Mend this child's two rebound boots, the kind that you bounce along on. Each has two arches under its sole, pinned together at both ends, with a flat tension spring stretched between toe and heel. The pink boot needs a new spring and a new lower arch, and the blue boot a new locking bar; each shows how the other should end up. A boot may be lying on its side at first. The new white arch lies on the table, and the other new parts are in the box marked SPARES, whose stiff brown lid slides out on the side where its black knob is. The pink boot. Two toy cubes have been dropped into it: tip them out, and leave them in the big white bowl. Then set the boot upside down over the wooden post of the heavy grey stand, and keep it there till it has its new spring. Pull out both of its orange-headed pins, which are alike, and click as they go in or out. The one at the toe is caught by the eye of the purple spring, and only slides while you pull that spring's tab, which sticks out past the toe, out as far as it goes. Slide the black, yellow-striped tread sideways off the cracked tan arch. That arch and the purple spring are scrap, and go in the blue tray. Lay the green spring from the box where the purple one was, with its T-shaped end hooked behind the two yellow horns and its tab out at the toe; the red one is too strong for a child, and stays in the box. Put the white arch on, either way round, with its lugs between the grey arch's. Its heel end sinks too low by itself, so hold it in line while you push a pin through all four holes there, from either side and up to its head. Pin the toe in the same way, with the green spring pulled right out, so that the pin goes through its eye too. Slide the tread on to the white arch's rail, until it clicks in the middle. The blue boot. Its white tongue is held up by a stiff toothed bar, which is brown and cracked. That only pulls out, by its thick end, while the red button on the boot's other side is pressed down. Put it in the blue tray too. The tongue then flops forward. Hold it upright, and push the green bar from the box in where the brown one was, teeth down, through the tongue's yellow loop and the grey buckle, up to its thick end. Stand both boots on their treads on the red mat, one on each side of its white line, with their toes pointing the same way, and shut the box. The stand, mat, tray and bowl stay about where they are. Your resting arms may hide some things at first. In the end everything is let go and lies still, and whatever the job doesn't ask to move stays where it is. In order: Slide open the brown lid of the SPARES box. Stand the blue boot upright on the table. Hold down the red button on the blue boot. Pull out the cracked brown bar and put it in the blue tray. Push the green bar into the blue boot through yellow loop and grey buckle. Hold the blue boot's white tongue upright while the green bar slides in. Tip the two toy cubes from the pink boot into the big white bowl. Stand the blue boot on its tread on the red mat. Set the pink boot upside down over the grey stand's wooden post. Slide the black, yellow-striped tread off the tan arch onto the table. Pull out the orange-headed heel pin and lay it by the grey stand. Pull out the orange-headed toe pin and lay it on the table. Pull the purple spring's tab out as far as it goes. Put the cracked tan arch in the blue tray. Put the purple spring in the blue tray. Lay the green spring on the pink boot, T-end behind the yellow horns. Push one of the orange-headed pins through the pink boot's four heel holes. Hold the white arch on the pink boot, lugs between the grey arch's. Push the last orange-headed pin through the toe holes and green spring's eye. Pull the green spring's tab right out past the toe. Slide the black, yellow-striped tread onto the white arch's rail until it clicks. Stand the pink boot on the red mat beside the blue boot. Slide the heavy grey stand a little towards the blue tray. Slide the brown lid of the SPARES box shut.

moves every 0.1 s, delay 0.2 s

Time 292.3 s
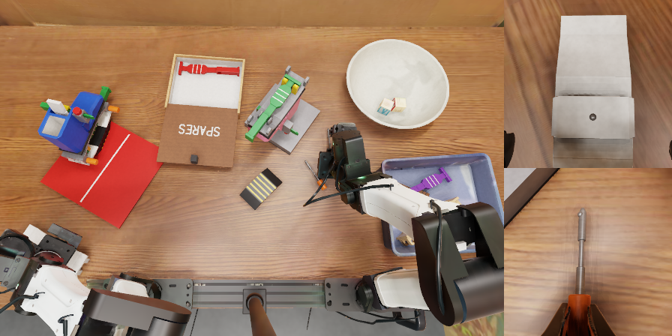C572 R558704324504580560600495500013 L390695266448581527545499589094

R495479514506500503490 L511519497499499495500
R495479514506500503490 L513517496499499495500
R495482512506500502490 L513515496499500495500
R497490506503500501490 L513515496499500495500
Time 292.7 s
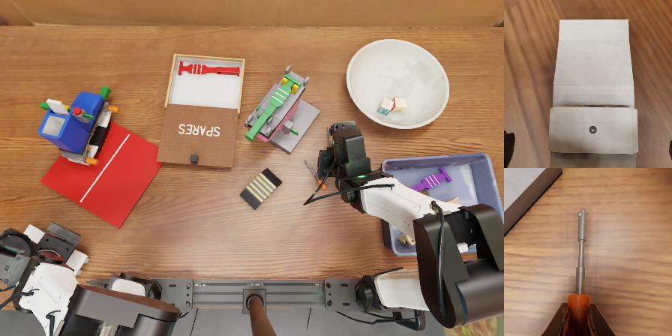C572 R558702326503579562600495500013 L388696266447580527545499589094

R498497502 L513515496499500496500
L513514496499499496500
L510511496499499497500
L504505498
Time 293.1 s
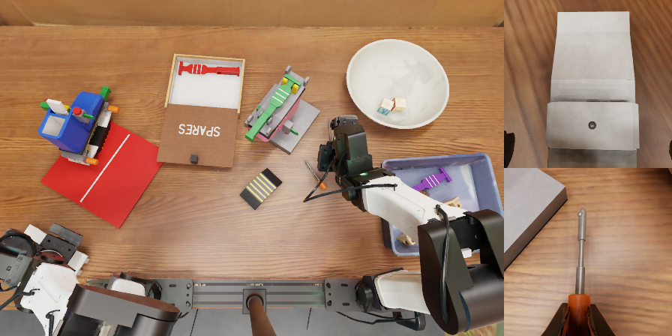C572 R557699328503576565600496500013 L390698266449582527545498589094

L502502499
hold
hold
L500500500500500500460
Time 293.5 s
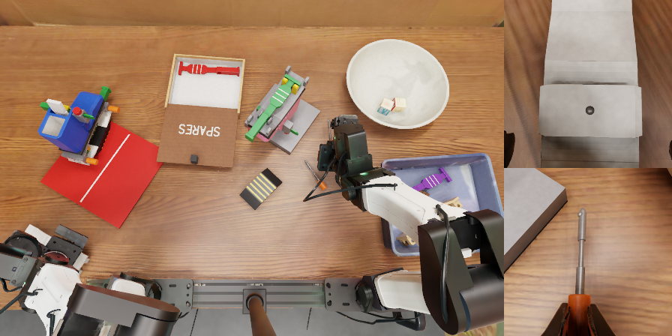C572 R557699328503576565600497500013 L392700265450583526544498590094

L500500500500500500460
L500500500500500500460
L500500500500500500460
L500500500500500500460
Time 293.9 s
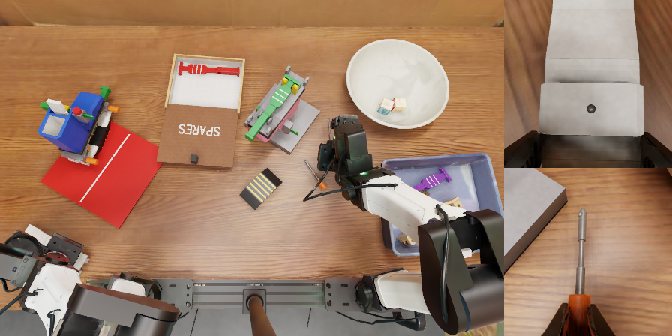C572 R557699328503576565600497500013 L392700265450583526544498590056

L500500500500500500460
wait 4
R499495501500493500490 L494489502501500502490
R497490502501487500490 L489478503501500505490
R495481505502480500490 L489469503501500505490
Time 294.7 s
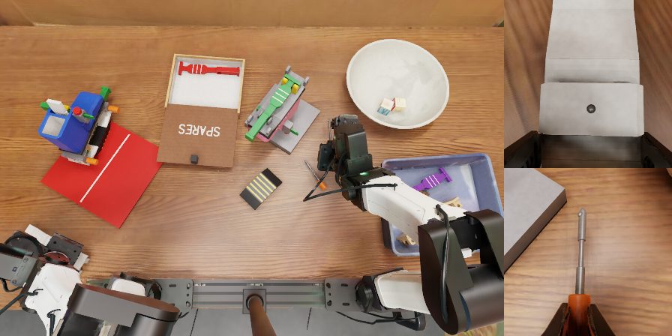C572 R557699328503576564600496500013 L392700265450583526544498590056

R495473507504476500490 L487460504502500506490
R495468508505472500490 L489453507502502507490
R494466507505470500490 L494452510502503506490
R494466507505469500490 L504459516503507506490
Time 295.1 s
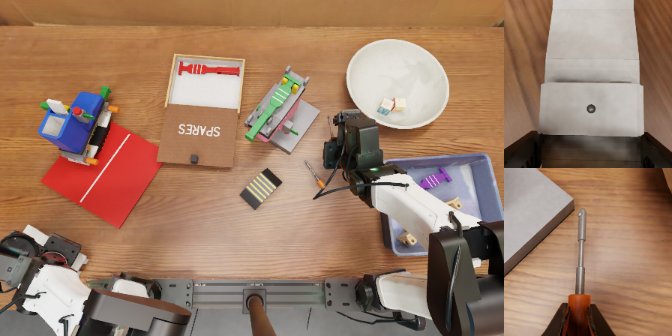C572 R558694329495576564599496513013 L393695265451583526544498590056

R493465507506468501490 L512466521503509506490
R493469507505468501490 L519471523503510505490
R493473506504467501490 L521472524503510504490
R493472507505467501490 L520471523503509504490
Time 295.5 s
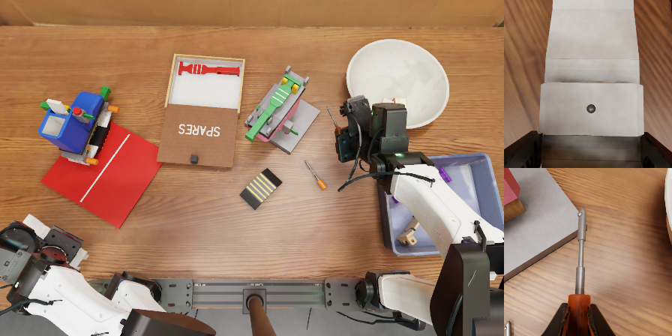C572 R561685332480576561593496536013 L399687269453583530552498585056

R494475507505468501490 L520470523504509504490
R494475506505468502490 L520470523504508504490
R494474507506468502490 L522471524504508504490
R495474508505470503490 L522471524505507504490
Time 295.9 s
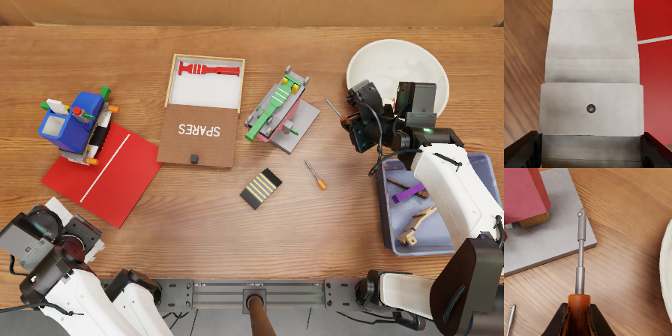C572 R563674335463577553579495562013 L411683276459583538566497575056

R496475508504471504490 L522472522505507503490
R488484508503479504490 L522472522505506503490
R480493508502486503490 L523472523504507502490
R479495506502492503490 L524473523504507502490
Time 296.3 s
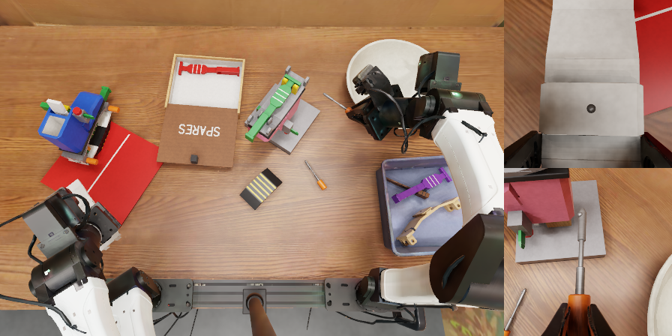C572 R563666338452577543564497577013 L421679282465582545576497565056

R480494506503494504490 L524474523504506502490
R488497505502496504490 L525474523504507502490
R492499504501497504490 L526473524504507501490
R493500503500497504490 L520475521504505501490
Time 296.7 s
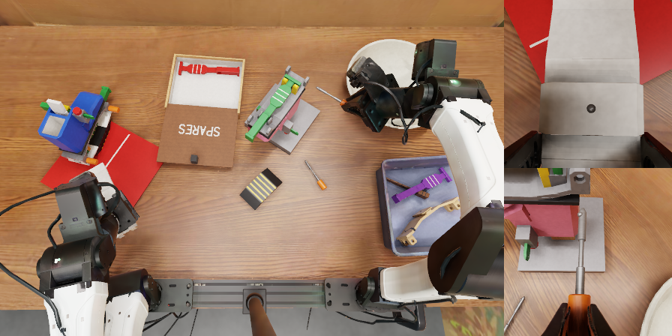C572 R560663341450576542558494581013 L432675288472582551585496553056

R493502502500497504490 L521475522504506501490
R493503501500497504490 L525474523504508501490
R493504500499497504490 L523475522504508501490
R494504500499498504490 L524475523504509501490
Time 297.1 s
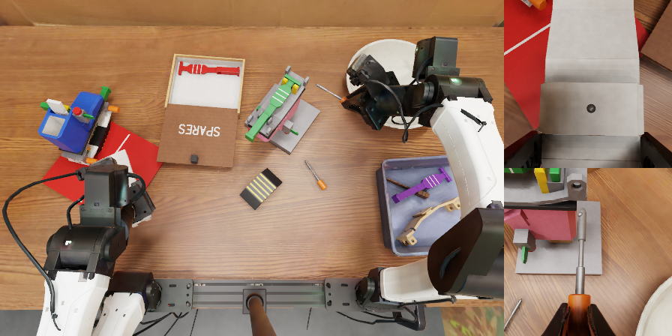C572 R560662342450575543558492581013 L442671294479582554591496542056

R495502500500498503490 L527475524504510501490
R497501500 L524475523505509501490
R498501498 L526474524505510500490
R499502498 L530474526504512500490
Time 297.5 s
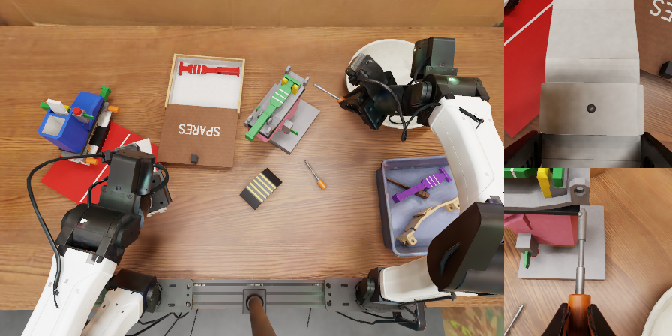C572 R558663342447573542557494582013 L451669299486583554596497529056

R500503498 L530475525504513500490
R501503498 L532474526505513499490
R501503498 L534474526505515499490
R501503498 L530475524504513499490
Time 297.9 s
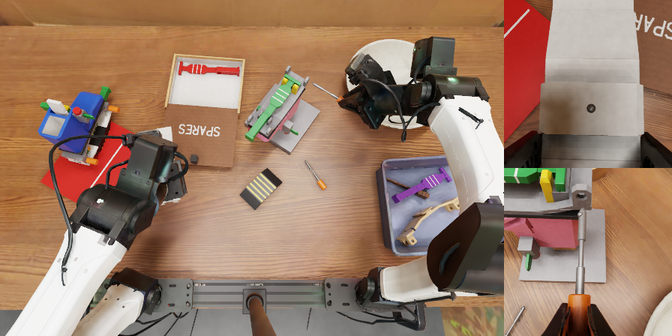C572 R558663342446573542556494582013 L461665304492583556598497518056

R501503498 L532476524504514500490
R501503498 L535475526504515500490
R501502499 L531476524504514499490
L532475524504515499490
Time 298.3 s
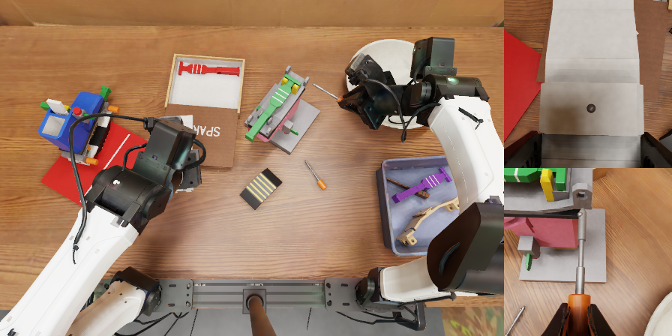C572 R558663342446573542556495583013 L470662309500582557600497505056

L535474525504516499490
L533476523504515499490
L534476523504515499490
L537475524504516499490
